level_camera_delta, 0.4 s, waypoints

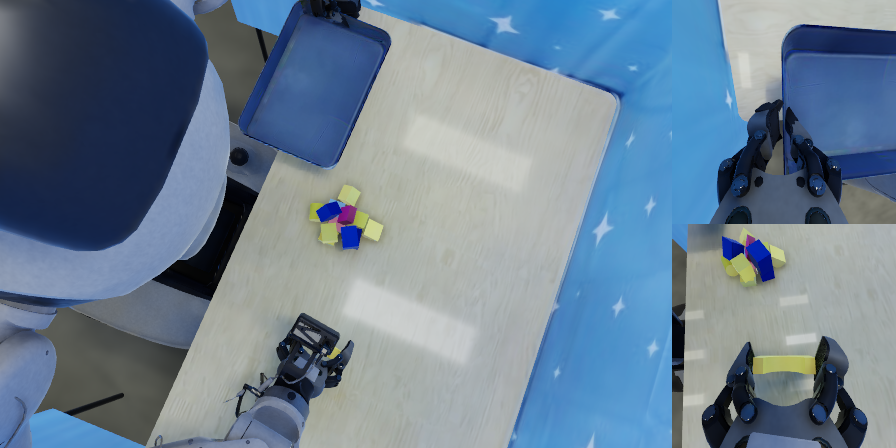R -17 1029 -22, 37 64 67, 87 1 -49, 85. L 15 997 529, 44 84 -32, -40 -14 -91, 2. Camera 1103, 0 99 16, 100 0 0

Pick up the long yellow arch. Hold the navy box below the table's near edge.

R516504564499461500459 L366555548500499501498
